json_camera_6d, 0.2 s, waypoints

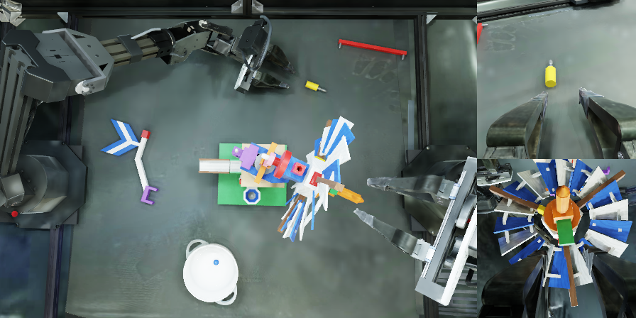R 163 50 363, -66 -25 71, -43 90 -9, 32. L 116 -189 681, 90 39 20, -38 92 -8, 31. Camera 694, -2 -9 -100
{"right": {"position": [0.163, 0.050, 0.363], "rotation": [0.612, 0.362, 0.703, -0.433, 0.897, -0.085], "gripper": 0.032}, "left": {"position": [0.116, -0.189, 0.681], "rotation": [0.218, 0.000, -0.976, -0.378, 0.922, -0.084], "gripper": 0.031}}

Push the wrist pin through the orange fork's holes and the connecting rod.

{"right": {"position": [0.163, 0.050, 0.363], "rotation": [0.613, 0.361, 0.703, -0.433, 0.898, -0.084], "gripper": 0.032}, "left": {"position": [0.120, -0.198, 0.683], "rotation": [0.217, 0.011, -0.976, -0.371, 0.926, -0.073], "gripper": 0.031}}
